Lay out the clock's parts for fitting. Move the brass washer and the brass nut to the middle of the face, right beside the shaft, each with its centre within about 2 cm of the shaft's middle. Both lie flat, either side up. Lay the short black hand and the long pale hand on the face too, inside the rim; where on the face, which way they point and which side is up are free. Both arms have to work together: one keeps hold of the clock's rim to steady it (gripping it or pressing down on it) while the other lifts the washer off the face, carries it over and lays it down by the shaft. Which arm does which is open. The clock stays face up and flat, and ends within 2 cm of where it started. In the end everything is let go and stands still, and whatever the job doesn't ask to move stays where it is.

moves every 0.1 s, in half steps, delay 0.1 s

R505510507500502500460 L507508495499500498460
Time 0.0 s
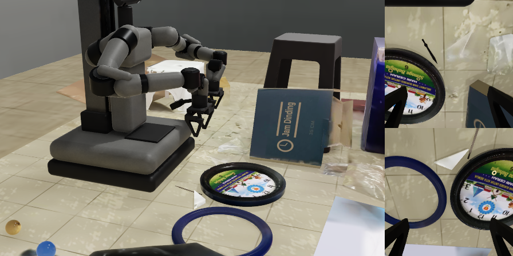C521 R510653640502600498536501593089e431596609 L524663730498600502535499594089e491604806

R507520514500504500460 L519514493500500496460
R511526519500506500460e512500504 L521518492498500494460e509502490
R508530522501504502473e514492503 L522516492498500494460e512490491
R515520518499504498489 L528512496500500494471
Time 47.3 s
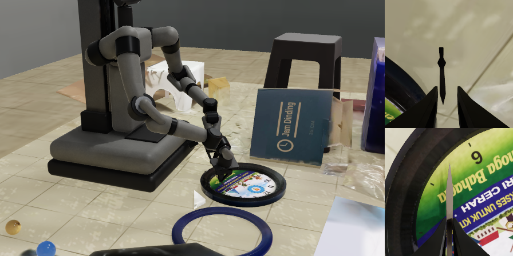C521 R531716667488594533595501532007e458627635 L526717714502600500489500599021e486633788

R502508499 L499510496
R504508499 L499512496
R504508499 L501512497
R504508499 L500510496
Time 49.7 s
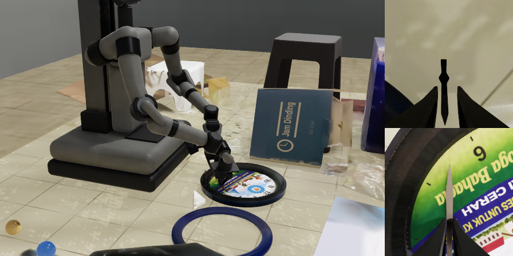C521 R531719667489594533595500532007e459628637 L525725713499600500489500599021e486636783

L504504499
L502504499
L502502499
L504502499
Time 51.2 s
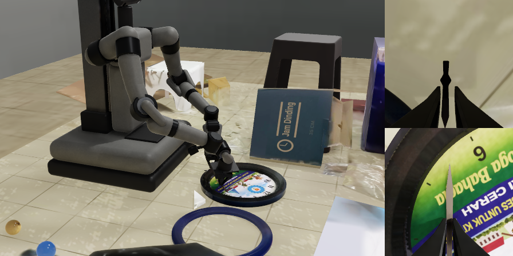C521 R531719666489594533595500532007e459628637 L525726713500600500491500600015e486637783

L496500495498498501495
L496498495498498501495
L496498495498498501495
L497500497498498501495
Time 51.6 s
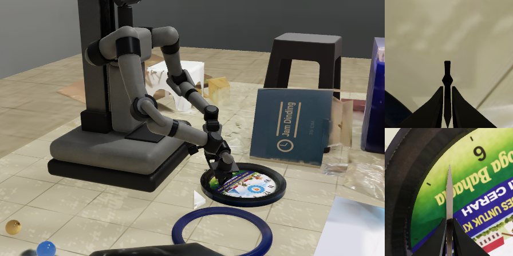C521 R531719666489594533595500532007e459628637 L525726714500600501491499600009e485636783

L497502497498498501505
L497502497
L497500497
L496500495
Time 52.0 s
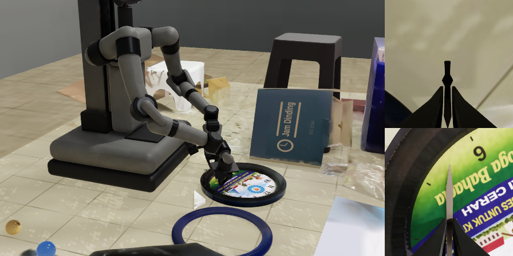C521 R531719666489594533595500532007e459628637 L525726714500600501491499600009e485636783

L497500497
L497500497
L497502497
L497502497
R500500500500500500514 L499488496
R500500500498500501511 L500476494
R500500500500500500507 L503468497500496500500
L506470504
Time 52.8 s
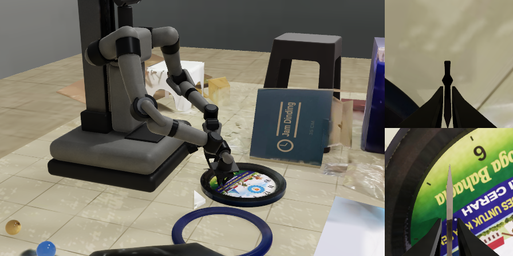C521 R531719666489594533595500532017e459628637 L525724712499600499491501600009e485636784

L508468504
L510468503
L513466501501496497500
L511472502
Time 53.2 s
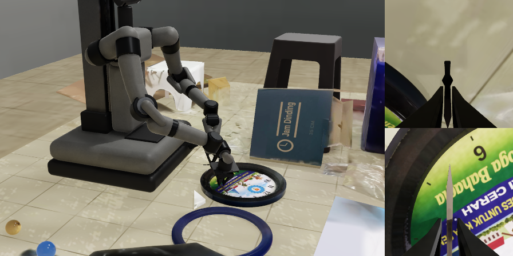C521 R531719666489594533595500532017e459628637 L525718712499600499490501599009e486634786

R500484500 L512460498500494500500
R500468500 L517444494500490500500
R497464497 L524452489501490497500
R491472486 L521472488501494497500
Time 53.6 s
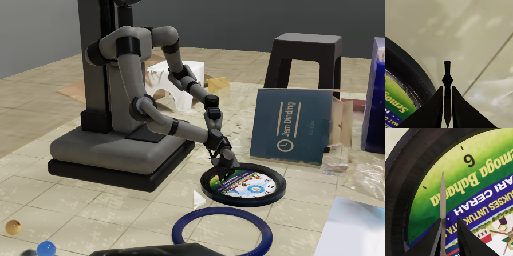C521 R533715668490594534595498532017e458627635 L527710711499600499485501599009e487632788

R486476486 L512486487
R489474487 L511486485500494500500
R490484491 L509488490
R488488485 L511490485e517490489
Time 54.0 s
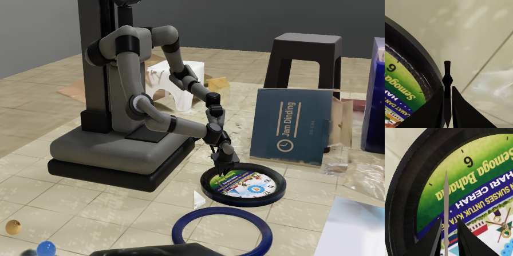C521 R532709667490594534595498532017e456625632 L529708709500600499483501599009e488632786

R481486484 L518492478500494500500e523492483
R479482478 L524490472500494500500
R480480475 L519492471500494500500
R479482478 L514494474
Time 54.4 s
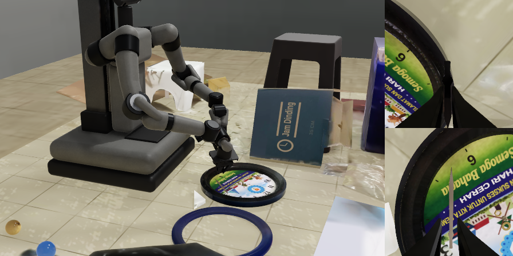C521 R530706665490594534595498532017e453623629 L533706705500600499479501598009e491632783

R483488483 L510496481500496500500
R483490483497500503540 L512496481500496500500
R478488481497500503540 L516498479502494499500e522490479
R477486479499500503529 L520496473502494499500e525488476
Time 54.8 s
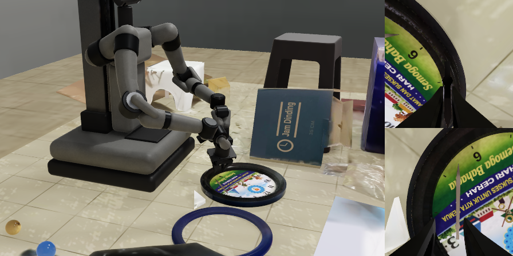C521 R528702662490594533595499532040e451621626 L535707701500600499477501597010e493633779

R478488474499500503510 L524492472499494498500
R476488475 L520492469498494501500
R476484477 L520494473
R479484478 L522494474500494500500
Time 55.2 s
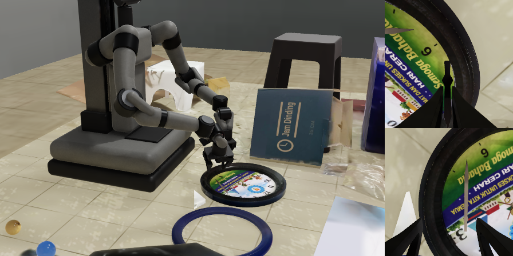C521 R525699659490594533595499532059e448618622 L538707696499600499474501597010e496632774

R481490484 L518492480
R481490484 L511496485e517486487
R478488482 L512500491501496497500e518482491
R476486477 L512498487
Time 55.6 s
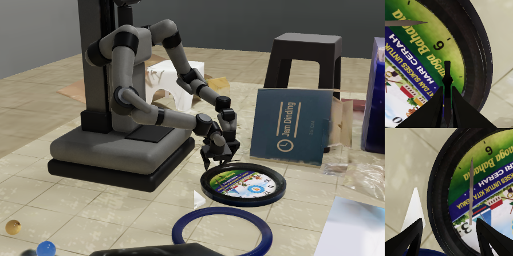C521 R523697656490594533595499532059e445616620 L541707692500600499471501596010e498632770

R474484476 L510500486
R474482478 L510502486500496500500
R476484477 L510500486
R478486481 L510500486
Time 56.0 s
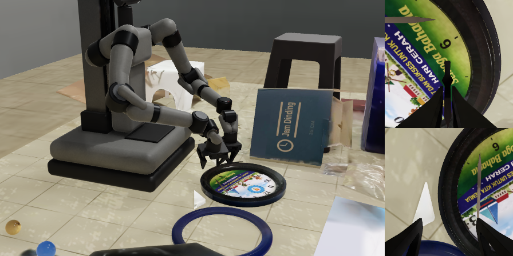C521 R519693652490594533595499532059e442612617 L542708690499600499470500595010e499632767

R480486480 L509502490
R480484480 L509504490499498498500e512488491
R479482478 L508506493e512488491
R479482478 L508504493500496500500
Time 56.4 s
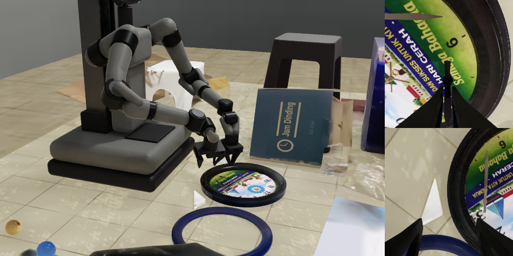C521 R515690649489594533595500532059e439609615 L543709689500600499469501595010e500632765

R482482479 L505504490
R482484481 L504504492
R485484482 L504504494
R487488483 L505504496499498498500
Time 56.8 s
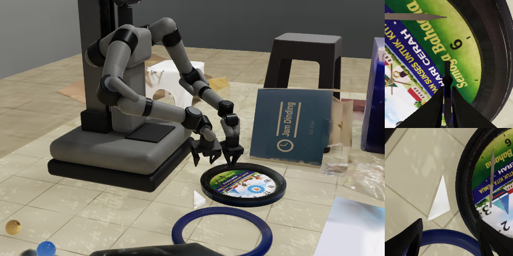C521 R512687645489594533595500532059e436605613 L543711687499600499468500595010e501631763

R492492490 L505508496
R494496496 L503512497
R497496499 L501514497
L501512497
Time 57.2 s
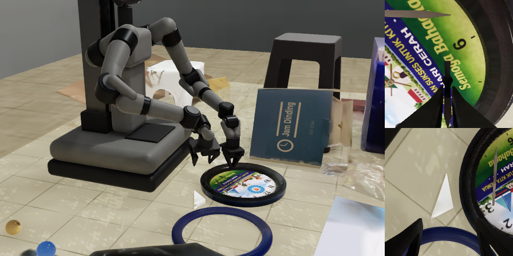C521 R511687644488594532595501532059e435603612 L544712687500600499467501594010e501632762

L499510498
L499510498
L500510500
L500510500
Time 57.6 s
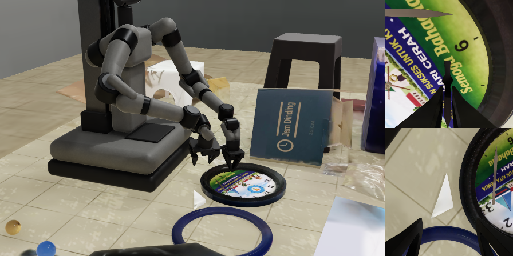C521 R511686644489594532595500532059e435603612 L545715687500600499467501594010e500632761

L500508500
L499508498
L501510497
L499510498
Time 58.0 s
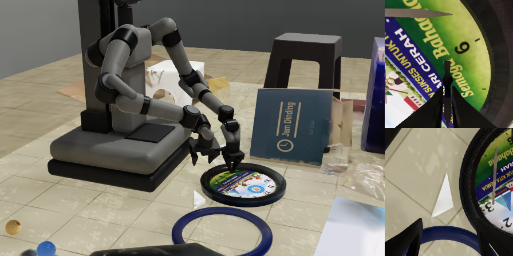C521 R511686644489594532595500532059e435603612 L545717687500600499467501594010e500633760

L499508498
L499508498
L501510497
L500508500
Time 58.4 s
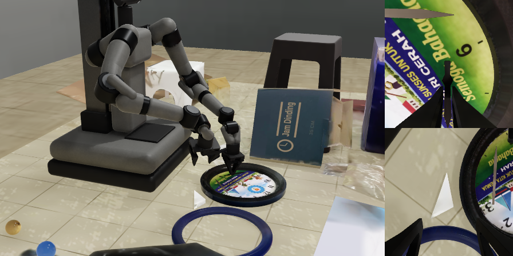C521 R511686644489594532595500532059e435603612 L545719687500600499467501594010e500633759

hold
hold
hold
hold
L502498499500500500514
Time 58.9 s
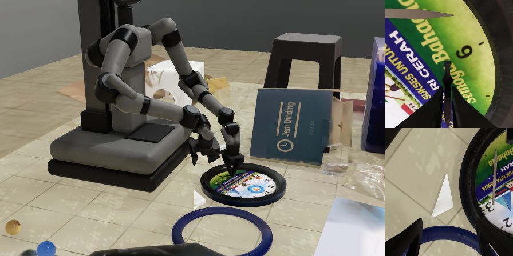C521 R511686644489594532595500532059e435603612 L545720687500600499467501594010e500633758

L502498499500500500511
L500500500500500500506
hold
hold
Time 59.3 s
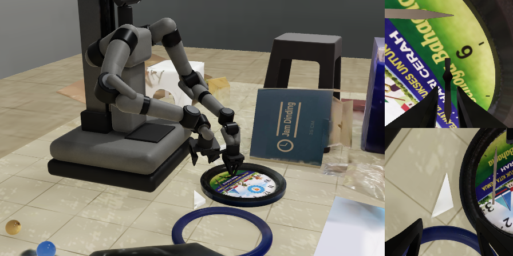C521 R511686644489594532595500532059e435603612 L545720687500600499467501594020e500633758

hold
L502482499
L502466499
L500452504
L501444515
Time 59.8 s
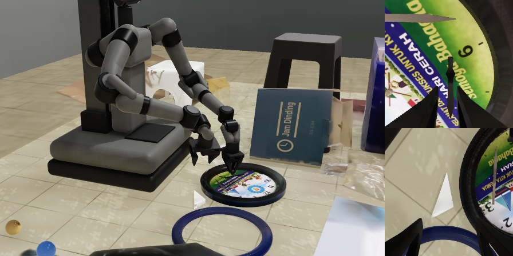C521 R511686644489594532595500532059e435603612 L544716686500600498467502594020e500633760

L500442534
L493446550
L489450574504498500540
L486450588504498500540
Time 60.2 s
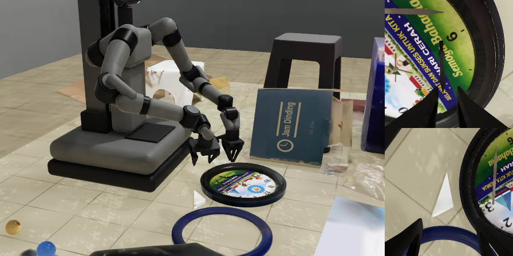C521 R511686644489594532595500532059e435603612 L544703691501600497467503594027e501628771

L486450593504498500526
L485450596505498502506e496428585
L486448595e494418581
L493442595
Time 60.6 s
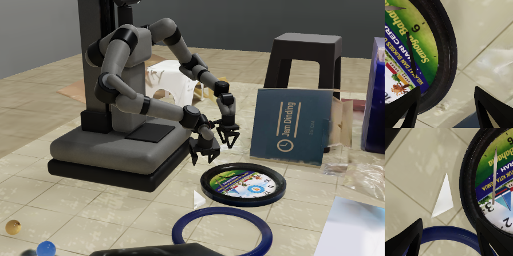C521 R511686644489594532595500532059e435603612 L540692708499600498467501595059e499618786

L498466556
L503492525
hold
hold
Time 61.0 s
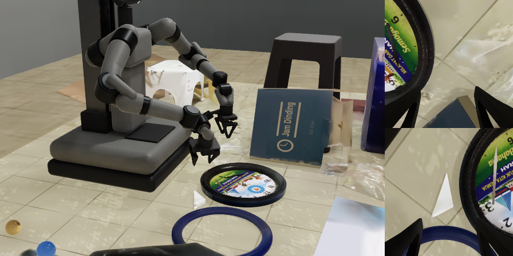C521 R511686644489594532595500532059e435603612 L539687717500600500467500595059e498609795

hold
hold
hold
hold
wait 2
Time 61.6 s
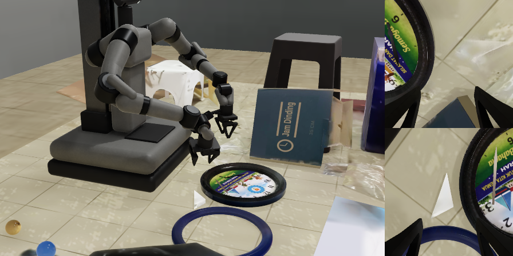C521 R511686644489594532595500532059e435603612 L539687717500600500467500594059e498609795

hold
hold
hold
hold
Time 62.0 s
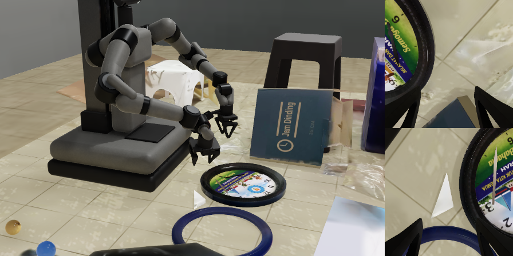C521 R511686644489594532595500532059e435603612 L539687717500600500467500594059e498609795

hold
hold
hold
hold
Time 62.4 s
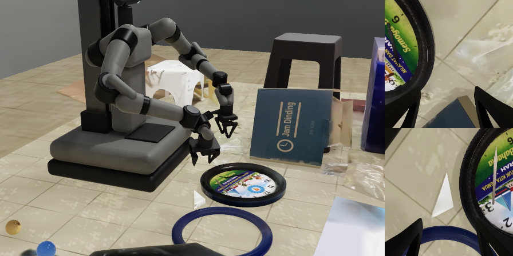C521 R511686644489594532595500532059e435603612 L539687717500600500467500594059e498609795

done
